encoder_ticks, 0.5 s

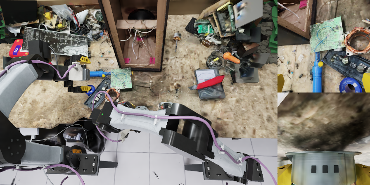R joints 72 136 106 -75 32 -63, 205 41 37, 43 -38 -82, 65 76 0, 71. L joints 10 90 63 -46 44 102, 336 253 152, 32 -65 -69, -91 -1 -41, 92. Camera 0 -6 726, 41 7 -91, 3 -100 -7
2867,3597,3253,1194,2412,1332,71,2162,3075,2763,1523,2547,3205,92

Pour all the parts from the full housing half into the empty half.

2868,3601,3235,1220,2418,1328,60,2162,3075,2763,1523,2547,3205,93
